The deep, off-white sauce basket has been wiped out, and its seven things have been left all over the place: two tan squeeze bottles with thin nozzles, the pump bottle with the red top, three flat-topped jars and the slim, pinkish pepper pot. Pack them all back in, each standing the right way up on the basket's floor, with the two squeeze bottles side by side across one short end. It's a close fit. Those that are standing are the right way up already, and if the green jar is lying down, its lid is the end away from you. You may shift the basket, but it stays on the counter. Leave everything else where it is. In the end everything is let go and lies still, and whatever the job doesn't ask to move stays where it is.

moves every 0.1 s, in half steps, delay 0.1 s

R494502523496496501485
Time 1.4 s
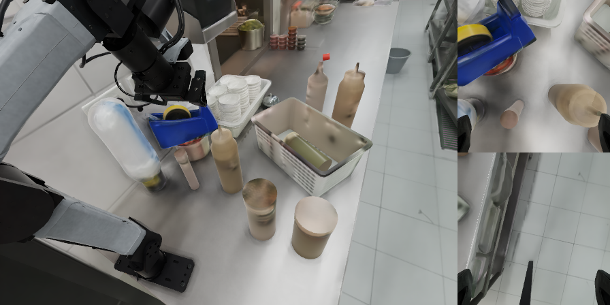C544 R612563312513589544595501469098 L468561357512589545596502472098

R487506547489490503485
R478510569484486504492
R470514578480484505500
R465514570480486505500
R461516563482486504500
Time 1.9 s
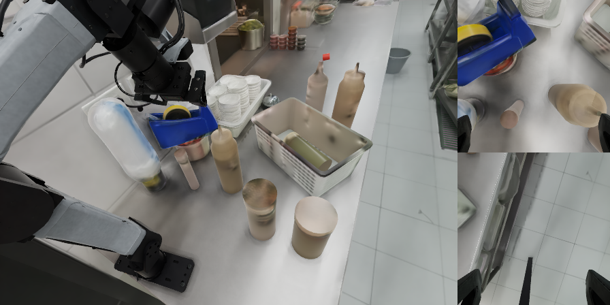C544 R609565324508592539597501478084 L468561357512589545596502472098

R457520559480486503500
R453526555479486504500
R447530552480484503500
R443536545482484501500
R439536540483482500500
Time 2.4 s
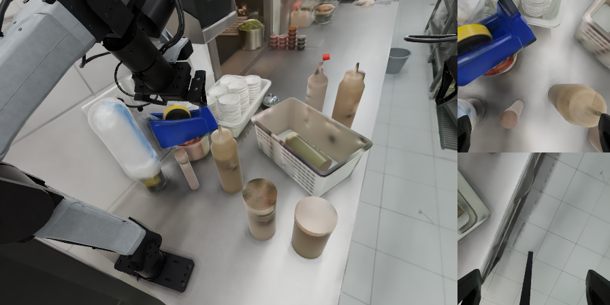C544 R601570340502595530599501490084 L468561357512589545596502472098

R432534536484482498500
R429534533484480498500
R425536526484480498500
R423536519484480498500
R422536515486480497500
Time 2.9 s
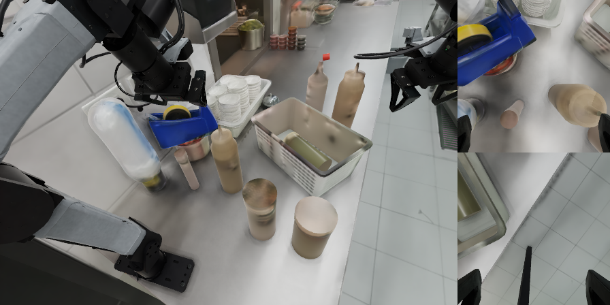C544 R586577349499597524600500505084 L468561357512589545596502472098

R421536511486478497500
R419536509487478498500
R419538506487478498500
R419538506487478498500
R415536505489476497500
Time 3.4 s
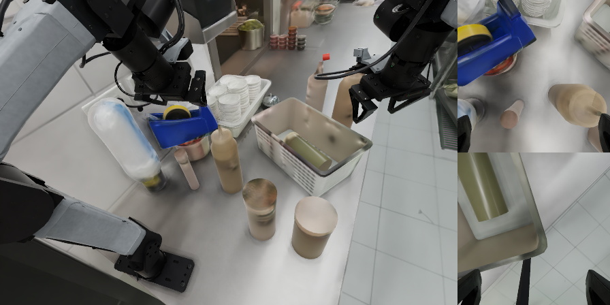C544 R572583352496598518598500520084 L468561357512589545596502472098

R414534503492476497500
R418532496492476497500
R428540504492478497500
R436552515492478497500
R453550518494482497500
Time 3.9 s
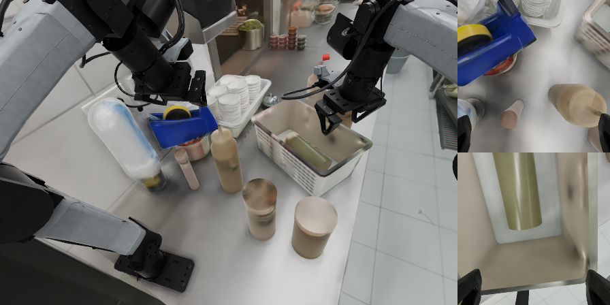C544 R555590354495599513594500535084 L468561357512589545596502472098

R466560520493484496500
R476560521493486496500
R479562521493488496500
R480562520493488496500
R483540511494490497500
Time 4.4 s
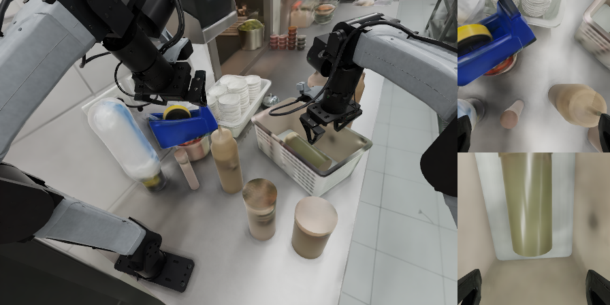C544 R549601358495599509591500542084 L468561357512589545596502472098

R487530507497492497500
R490526504499492499500
R491528503497494497500
R493532499494494497500
R492532497494494497500
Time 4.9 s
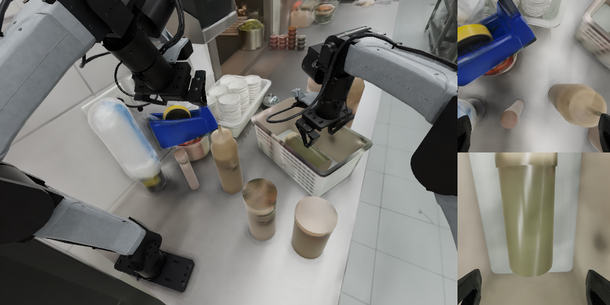C544 R547607362495599510589500545084 L468561357512589545596502472098

R493536496492494497500
R493540493490494496500
R493538493490494496500
R494532491492496497500
R494526489492496497500
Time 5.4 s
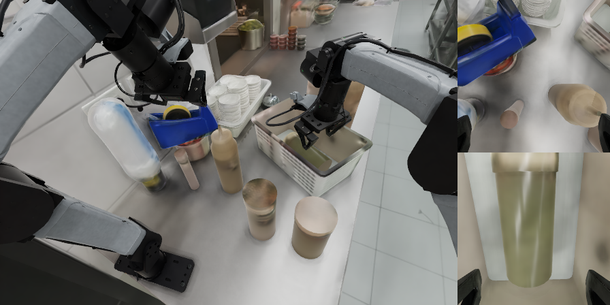C544 R547610363495599510589500546084 L468561357512589545596502472098

R494522489492496497500
R494518489492496497500
R494518486492496497500
R494518489492496497500
R494514489494496497500
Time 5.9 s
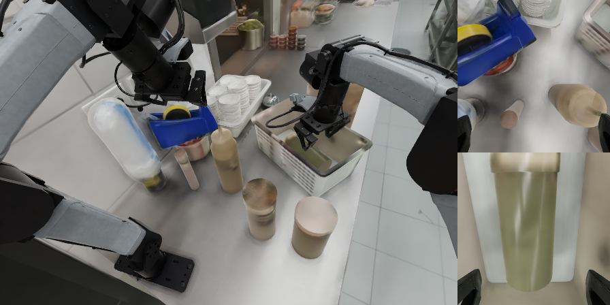C544 R547611363495599509589500546084 L468561357512589545596502472098

R497510491
R499504493
R503500494
R504500496
R503500494
R501500496
hold
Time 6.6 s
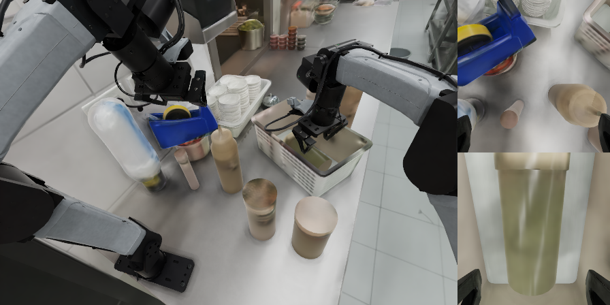C544 R546613362496600507588500548084 L468561357512589545596502472098

hold
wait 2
R499518501
R496538504
R494550506
R491542517510500501500
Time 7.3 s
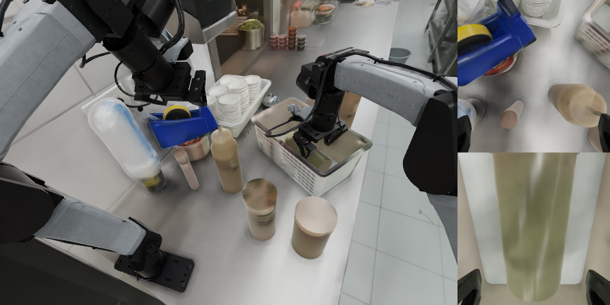C544 R546618360498600503588501548084 L468561357512589545596502472098

R488532523514500503500
R488520525516500504500
R490502527516502504500
R490494527516502504500
R491494523513502504500
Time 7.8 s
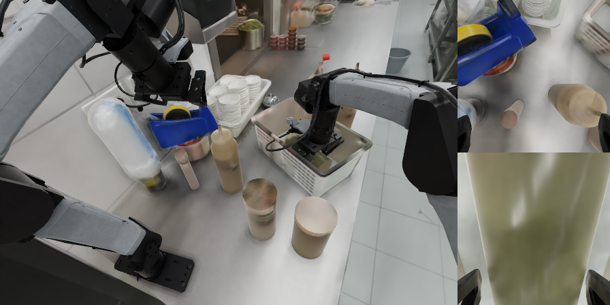C544 R546627360498600503587500549084 L468561357512589545596502472098

R493500518510502504500
R493502515508502503500
R493504515508502503500
R494506514508502503500
R496502513507502501500
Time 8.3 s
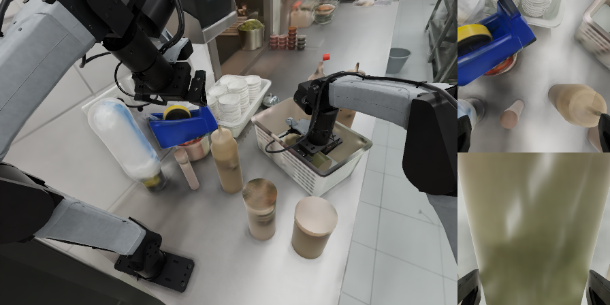C544 R546629361498600505587500549084 L468561357512589545596502472098

R494498511506502503500
R494492514508502503500
R493492513506502503500
R494492511506502503500
R494492511506502503500
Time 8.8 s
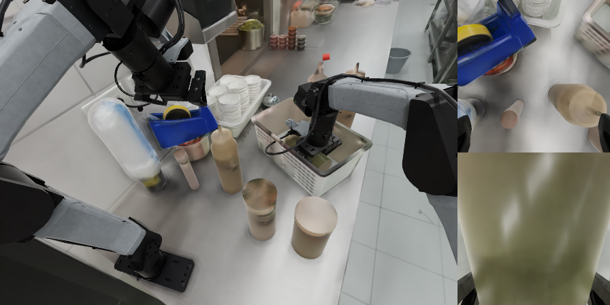C544 R546630361498600505587500549084 L468561357512589545596502472098

R494492511506502503500
R496492510
R496492507
R497492506
R499492504
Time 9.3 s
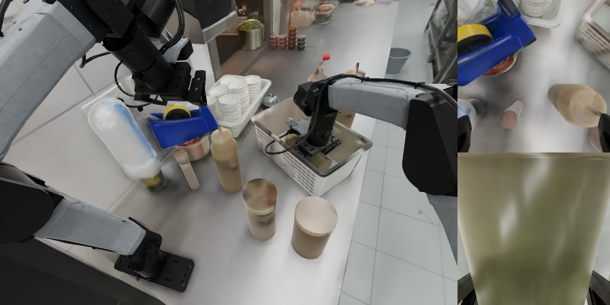C544 R545630362497600507588499548084 L468561357512589545596502472098

R499492504
R499492504
R500494503
hold
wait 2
R501498499500500500460
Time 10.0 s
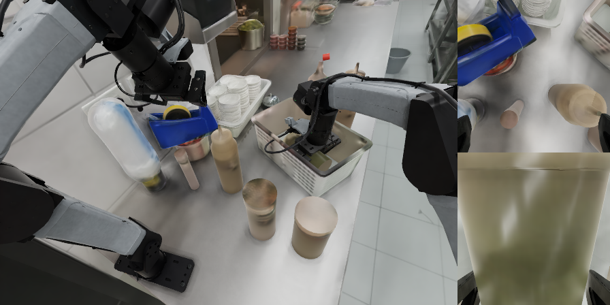C544 R545630363497600507588499548084 L468561357512589545596502472098

R501498499500500500460
R501498499500500500460
R500498500500498500460
R500498500500500500460
R500498500500500500460
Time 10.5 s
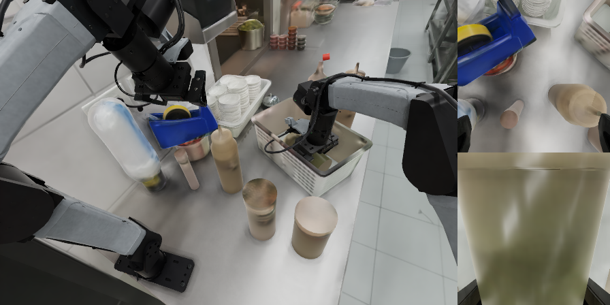C544 R545630363497600507588500548064 L468561357512589545596502472098

R499480507506500503490 L510492501501508496495
R494462514511498503490 L520484500503516492495
R494434514511500503490 L533474502503528486500
R497404514511500503490 L541464505507534482500
R494394514513500504490 L540460506509532480500
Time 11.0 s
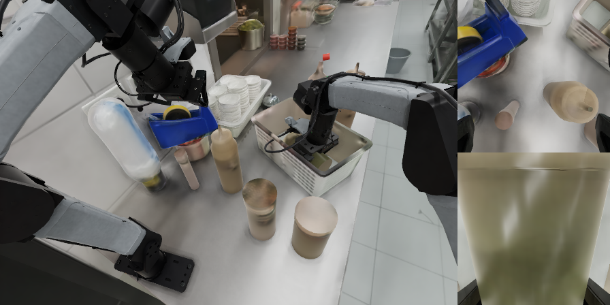C544 R545628363497600507588500548064 L470561356518589543594498465094

R496386510520498506490 L542462503510534482500
R499390501521500507490 L541462502510534482500
R500380497524500507490 L544462502510536482500
R499402501523500506490 L534468503510528485500
R499400507531500509490 L535466502511530483500
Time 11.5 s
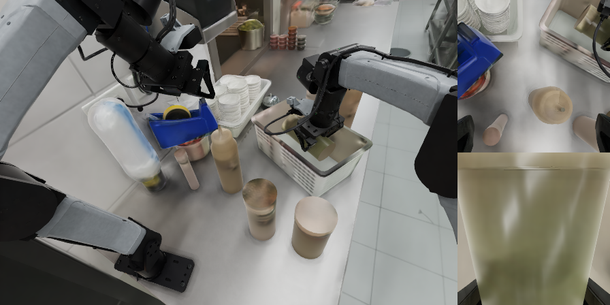C544 R545611364494599515588498548064 L476556356534585541585491448094

R496398510537500512490 L538462499513534482500
R496404510538498513490 L538462499513534482500
R486394520541496519490 L545456498516540479500
R479390530542492523490 L551454495519544476500
R463404534538484533490 L555452493520550475500
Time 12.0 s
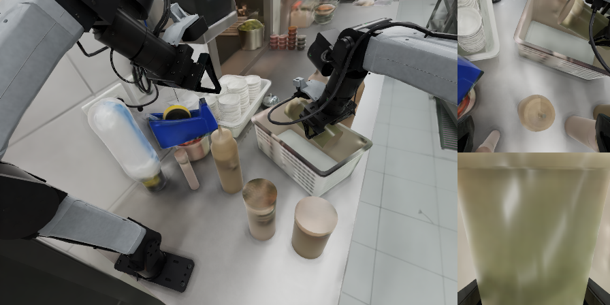C544 R545597362490595529588495547064 L481552354548580536573486433094

R453418532534478543490 L557450492523552472500
R446432531529470547490 L558450491526554472500
R442436529529466550490 L558450488529554472500
R442434529531464551490 L557454484529554472500
R438428525532460553490 L554458483529552472500
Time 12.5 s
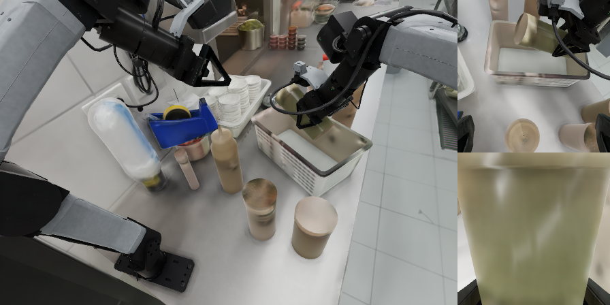C544 R538590363467588534582509557064 L489547352568568528549486414094

R433420521536458554490 L550466485527548476500
R433416518538456555490 L543472486526542478500
R433416509539454554490 L531478489520530483500
R436414507542454554490 L521484493513520487500
R436414501543452553490 L514484494509512492500
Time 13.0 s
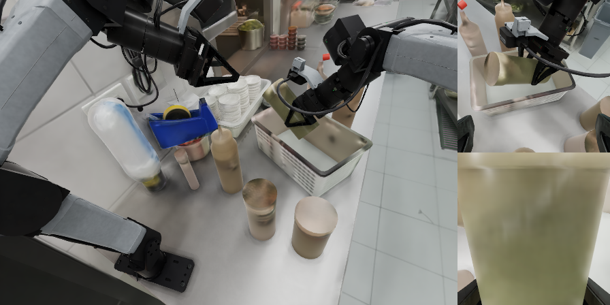C544 R529588363440575530565523573064 L495543351580558519528493404094

R436412495545452554490 L510484496506510492500
R439410490548452554490 L507488496504508493500
R441414483548452554490 L507488496503506494500
R442412475552452553490 L506492497501504496500
R442410473553452551490 L504494499
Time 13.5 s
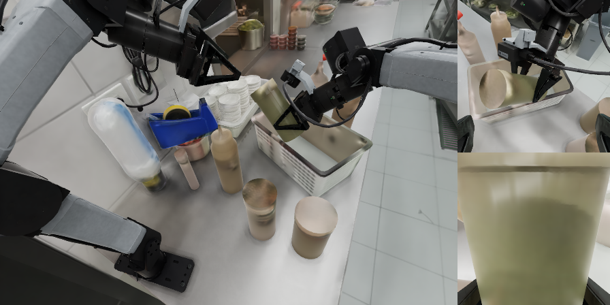C544 R520586360420555521542527587064 L496542350582555517524495403094

R456410478548462543490 L501496501
R459410476548464540490
R461412471545466537490
R464418466544468536490
R466424469541470533490
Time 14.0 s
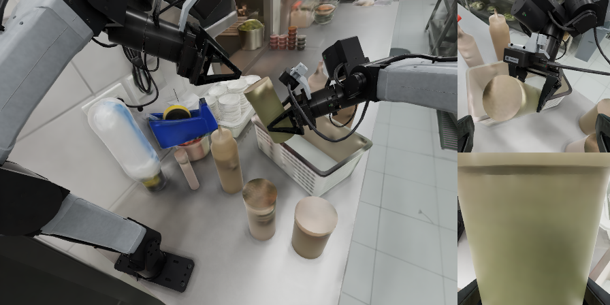C544 R514583358409539516525520595064 L496542350582554516523495403094

R475428474535474527490
R478428477534476526490
R480430477532478524490
R479434473532478524490
R478438469532476524490
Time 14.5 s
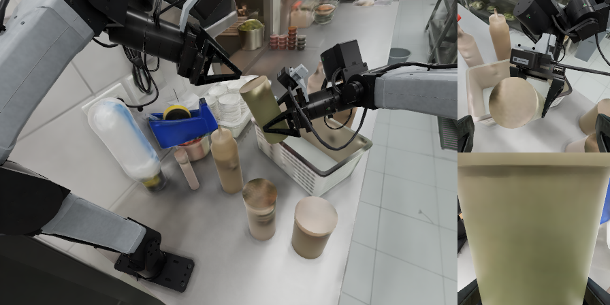C544 R511581356406531512517514598064 L496542350582554516523495403094

R480436472531478523490
R487436476528480520490
R492438480525484517490
R493440482524486516490
R494442483523486514490
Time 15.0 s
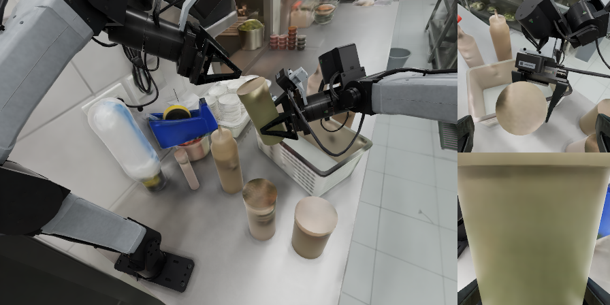C544 R509580354404527509512510599064 L496542350583554517523495403094

R494442483523486514490
R494450483520488514490
R496462490515490510490
R497480494508494506490
hold
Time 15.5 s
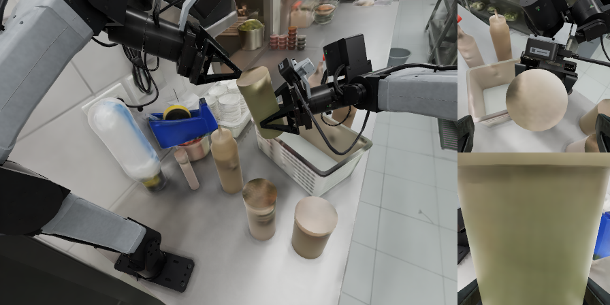C544 R509572352402520506506501600064 L496541350583554517523495403094

R499506504
R500506506
R500506506
R500506506
R500506506
R500506506
R500506506
R500506506
R500508506
R499508504
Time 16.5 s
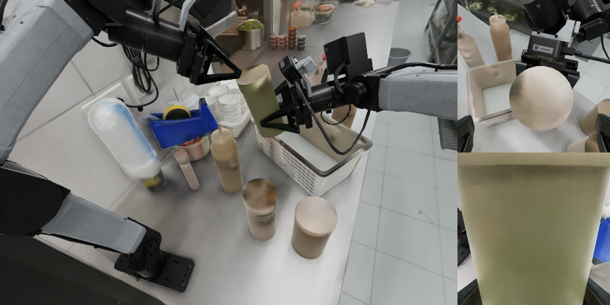C544 R509571351402519505505500600064 L496541350583554517523495403094

R499510504
R499510504
R500510503
R500508503
R499506501
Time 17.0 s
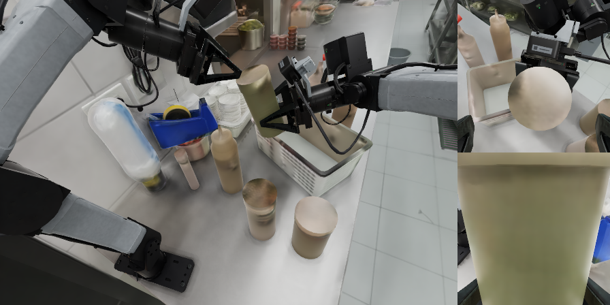C544 R509572352402519505506501600064 L496542350582554517523495403094

hold
hold
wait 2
L513514499
L524528499500500497500
L534540500
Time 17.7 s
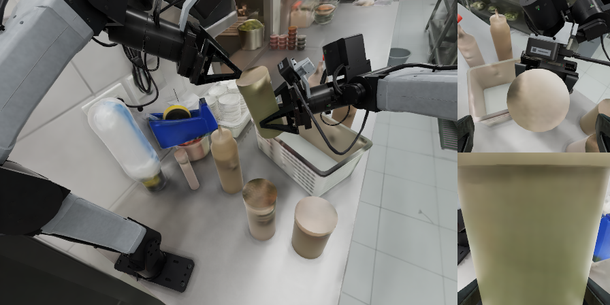C544 R509573352402520505506501600064 L497542350582554516523495403094

L535538505
L531522509503496494500
L525510509506496492500
L517504506504496493500
L516502504504498493500
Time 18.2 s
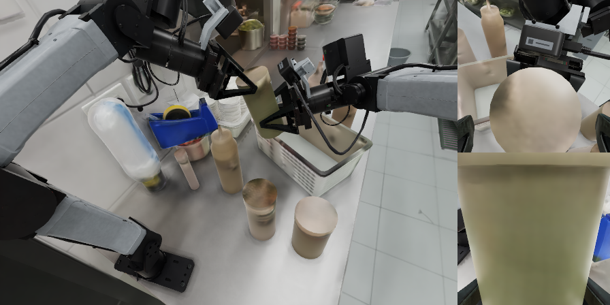C544 R509573352402520505506501600064 L503551351582555514522492403094

L514502503506498494500
L514506500
L514510500
L514508500
L513506502
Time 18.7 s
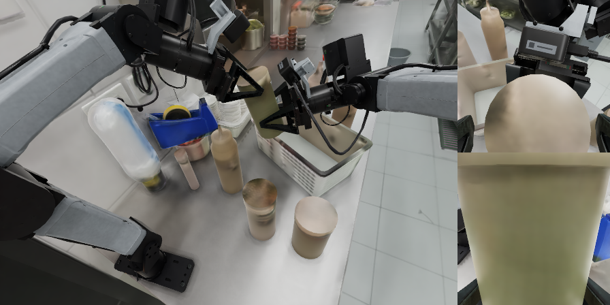C544 R509573352402520505506501600064 L506552351583554515522493403094

L507504501
hold
hold
hold
hold
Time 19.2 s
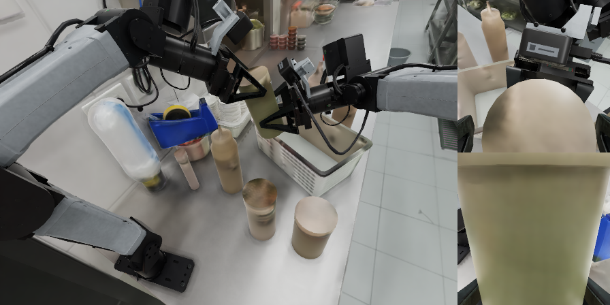C544 R509573352402520505506501600064 L507553351583554516523494403094

hold
L500494497
L500494497
hold
hold
